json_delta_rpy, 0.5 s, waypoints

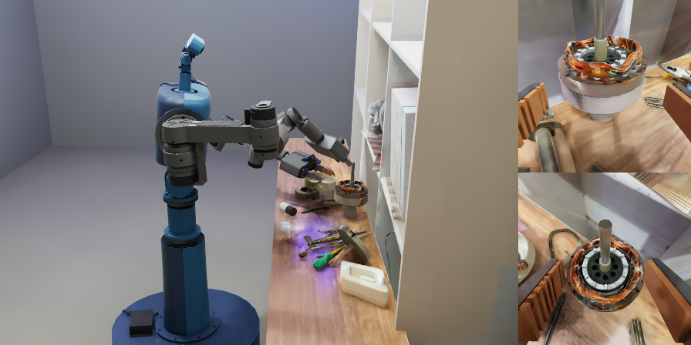R 566 -98 220, 66 36 -66, 48 -88 0, 48. L 522 -6 136, 73 -64 -24, -66 -75 0, 68. Base. Camera 69 -1872 844, 11 93 -34, 99 -12 0

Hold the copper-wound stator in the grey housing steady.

{"right": {"position": {"x": -4.6, "y": -3.5, "z": 5.8}, "rotation": {"roll": -0.3, "pitch": 0.2, "yaw": -0.2}}, "left": {"position": {"x": -2.6, "y": 4.3, "z": 6.3}, "rotation": {"roll": -0.9, "pitch": -1.5, "yaw": 0.0}}, "base": {"forward": -0.1, "left": 0.0, "turn_left": 0.0}}
